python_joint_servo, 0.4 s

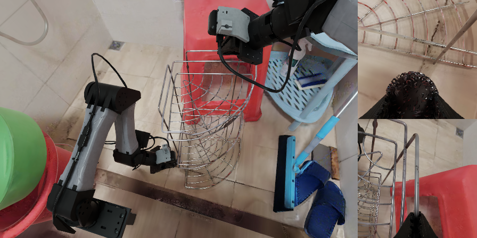R joints 29 122 122 -53 -30 -67, 430 28 550, 22 69 -69, 91 11 40, 6. L joints -4 165 42 53 37 60, 251 188 80, 22 -63 -74, -94 -35 1, 34. Camera 51 0 885, 45 22 -87, 25 -96 -12
right.servo_j([0.511, 2.130, 2.129, -0.920, -0.516, -1.171])
right.gripper.move(0.006)
left.servo_j([-0.062, 2.876, 0.725, 0.916, 0.649, 1.046])
left.gripper.move(0.034)

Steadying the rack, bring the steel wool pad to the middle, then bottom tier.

right.servo_j([0.511, 2.129, 2.127, -0.918, -0.516, -1.170])
right.gripper.move(0.000)
left.servo_j([-0.044, 2.839, 0.708, 0.879, 0.629, 1.061])
left.gripper.move(0.027)
